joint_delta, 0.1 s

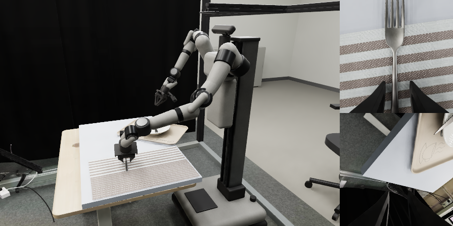R joints -60 104 -101 -122 -55 4 -7, 263 -357 110, 54 5 -84, 60 68 43, 24. L joints -37 12 -16 -48 -37 -9 -80, 565 146 16, -6 -41 -91, -99 12 1, 30. Camera 709 1176 627, -31 -89 -34, -94 33 0

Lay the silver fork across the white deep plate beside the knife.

R500500500500500500500501 L497486509515483494506501
